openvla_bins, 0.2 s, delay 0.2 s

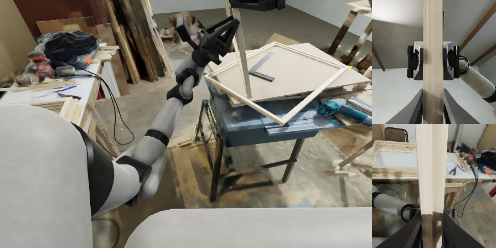R 110 -279 413, -93 21 29, 0 -82 58, 22. L 117 -251 452, 60 -46 -65, 0 81 -58, 22. Base. Camera 498, -1 -69 -73

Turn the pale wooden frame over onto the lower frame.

128 128 128 128 128 128 0 128 128 128 128 128 128 0 134 124 128
